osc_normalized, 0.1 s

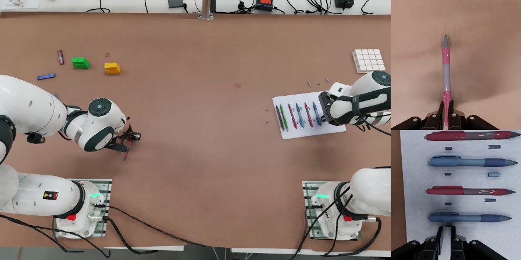R 362 -554 23, -1 1 -100, 99 13 -1, 15. L 260 346 17, -1 -2 -100, 23 97 -2, 9. Camera -38 56 1038, 32 0 -95, 0 -100 0

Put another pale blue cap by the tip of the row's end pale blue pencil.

[0.081, 0.009, 0.021, -0.001, -0.002, 0.014, 0.15, 0.003, 0.006, 0.087, 0.007, -0.002, 0.008, 1.00]
